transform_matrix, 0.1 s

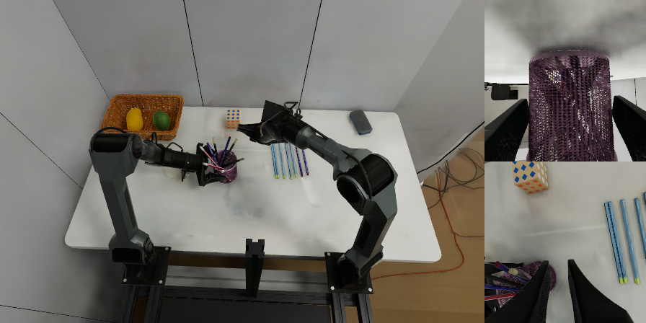R 381 -28 158, 46 25 -85, -6 -95 -31, 18. L 326 99 53, 13 -86 -49, 99 16 -2, 84. Camera -191 -8 916, 53 3 -85, 3 -100 -1
right matrix: 0.888 -0.056 0.457 0.381 -0.190 -0.948 0.254 -0.028 0.419 -0.312 -0.853 0.158; gripper: 0.018
left matrix: -0.097 0.986 0.134 0.326 0.483 0.164 -0.860 0.099 -0.870 -0.019 -0.493 0.053; gripper: 0.084

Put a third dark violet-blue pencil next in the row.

right matrix: 0.903 -0.183 0.390 0.371 -0.274 -0.942 0.193 0.033 0.332 -0.281 -0.900 0.179
left matrix: -0.096 0.986 0.133 0.326 0.482 0.163 -0.861 0.099 -0.871 -0.019 -0.491 0.053; gripper: 0.078
